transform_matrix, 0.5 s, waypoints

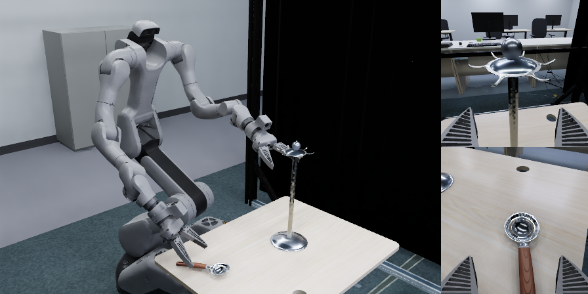R 450 -448 49, 69 17 -70, 23 -97 -1, 119. L 617 -93 331, 86 -39 -34, -41 -91 0, 119. Base. Camera 1265 -1551 970, -51 79 -34, 84 54 0
right matrix: 0.688 0.226 0.690 0.450 0.154 -0.974 0.165 -0.448 0.710 -0.008 -0.705 0.049; gripper: 0.119
left matrix: 0.312 -0.412 0.856 0.617 -0.144 -0.911 -0.387 -0.093 0.939 -0.003 -0.343 0.331; gripper: 0.119
base: 0.000 0.000 0.000

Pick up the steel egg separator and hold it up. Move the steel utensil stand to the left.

right matrix: 0.692 0.232 0.684 0.444 0.163 -0.973 0.166 -0.468 0.704 -0.003 -0.711 0.053
left matrix: 0.311 -0.413 0.856 0.618 -0.145 -0.911 -0.387 -0.093 0.939 -0.003 -0.343 0.331
